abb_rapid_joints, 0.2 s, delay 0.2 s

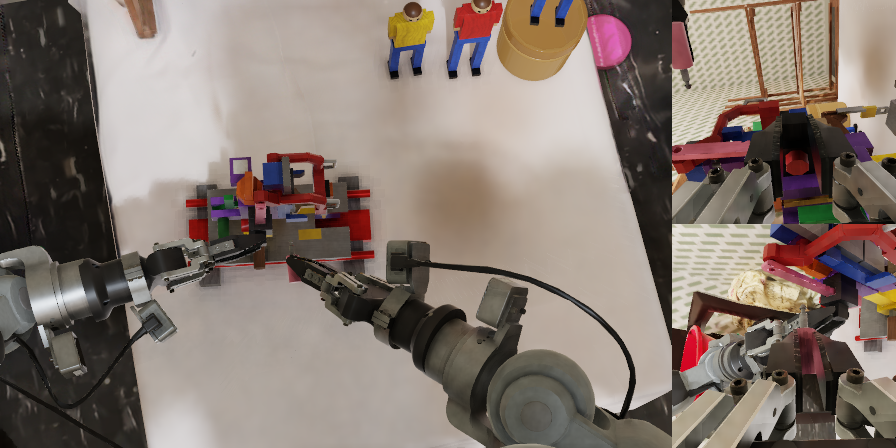R joints -90 59 4 128 76 -12 20, 341 12 256, 67 60 -45, -1 -59 -80, 12. L joints 8 -48 84 -62 62 -27 -67, 393 51 182, 6 -100 -6, 4 7 -100, 16. Camera 107 33 1359, 23 -6 -97, -25 -97 0
T_ROB_R: MoveAbsJ [-89.9,59.0,3.6,128.3,76.1,-11.9,20.5], vmax, fine, tool0;
T_ROB_R: g_MoveTo 12.2;
T_ROB_L: MoveAbsJ [7.8,-48.0,84.4,-62.0,61.8,-27.0,-66.9], vmax, fine, tool0;
T_ROB_L: g_MoveTo 15.8;

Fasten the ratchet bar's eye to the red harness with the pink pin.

T_ROB_R: MoveAbsJ [-85.7,62.4,3.5,128.4,80.9,-14.8,25.4], vmax, fine, tool0;
T_ROB_R: g_MoveTo 0.0;
T_ROB_L: g_MoveTo 0.0;
